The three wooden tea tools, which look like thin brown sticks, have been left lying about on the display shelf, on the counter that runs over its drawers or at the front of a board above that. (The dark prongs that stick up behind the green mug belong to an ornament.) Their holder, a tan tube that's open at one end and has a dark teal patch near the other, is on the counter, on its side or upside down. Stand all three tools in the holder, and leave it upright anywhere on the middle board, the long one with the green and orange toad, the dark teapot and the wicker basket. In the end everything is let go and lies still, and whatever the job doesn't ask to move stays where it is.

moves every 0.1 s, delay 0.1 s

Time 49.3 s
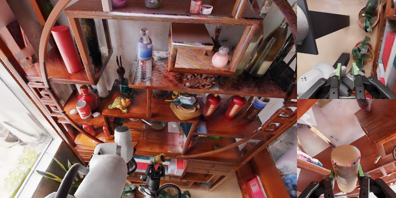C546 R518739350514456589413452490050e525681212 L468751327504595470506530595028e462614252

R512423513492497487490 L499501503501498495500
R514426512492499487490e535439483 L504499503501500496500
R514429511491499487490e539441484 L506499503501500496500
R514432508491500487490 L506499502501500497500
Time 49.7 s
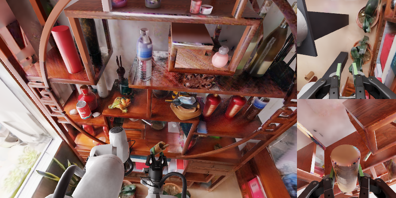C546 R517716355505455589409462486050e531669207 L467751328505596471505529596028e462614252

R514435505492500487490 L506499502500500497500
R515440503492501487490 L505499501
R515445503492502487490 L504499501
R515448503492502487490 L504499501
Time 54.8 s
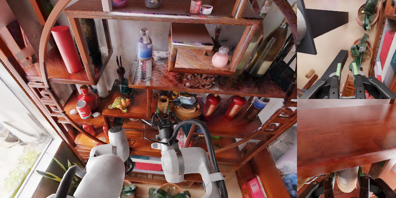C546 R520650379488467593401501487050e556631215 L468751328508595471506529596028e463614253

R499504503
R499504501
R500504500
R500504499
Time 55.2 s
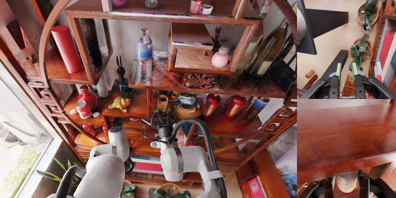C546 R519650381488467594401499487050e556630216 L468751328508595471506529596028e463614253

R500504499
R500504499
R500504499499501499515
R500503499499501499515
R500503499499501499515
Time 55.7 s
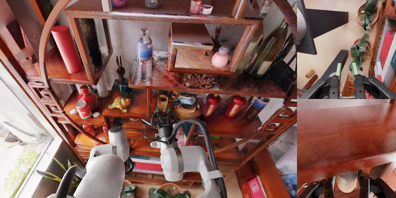C546 R519651381487468594401500487056e556630217 L468751328508595471506529596028e463614252

R502500499499501499509
R505494490
R507492480
R508490468
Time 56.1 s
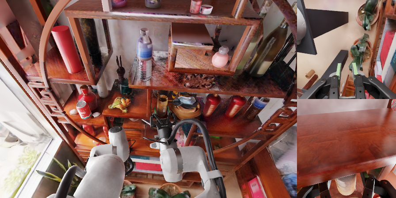C546 R519653380488470595401499487065e557630215 L468751328508595471506529596028e463614252

R509488457
R511487450504500500500
R513486447504500500500
R515486450504501500500
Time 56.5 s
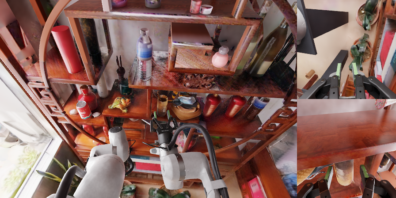C546 R518654372487472595401499487065e559633209 L468751328508595471506529596028e463614252

R515486454504501500500
R514486466504501500500
R512487477504501500500
R511488486504501500500
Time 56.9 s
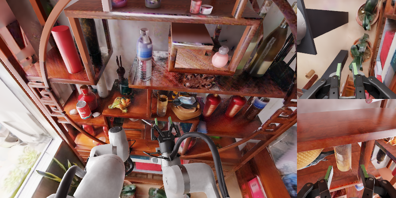C546 R520653362487471595401500487065e563640198 L468751328508595471506529596028e463614252

R509490491503501500500
R508491493
R507491493
R505492493
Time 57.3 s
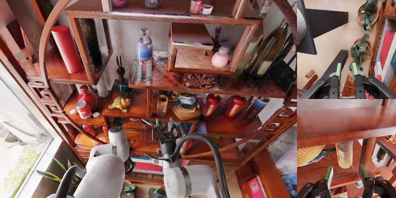C546 R521652361488469594401500487065e564643196 L468751328508595471506529596028e463614252

R503495494
R502497496
hold
hold
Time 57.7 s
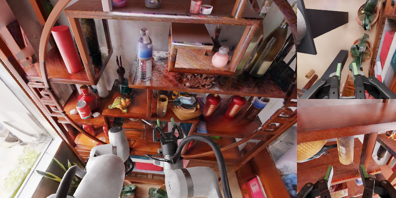C546 R522650359488468594401500487065e565644194 L468751328508595471506529596028e463614252

hold
R499501502
R499501502
R499501502
R499501502
R499501502
R499501502
R499501502
R499501502
R499501502
R499501502
R499501502
hold
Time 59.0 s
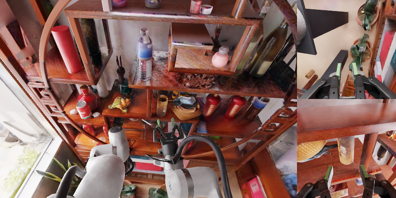C546 R522650359488468594401500487065e565644194 L468751328508595471506529596028e463614252

done
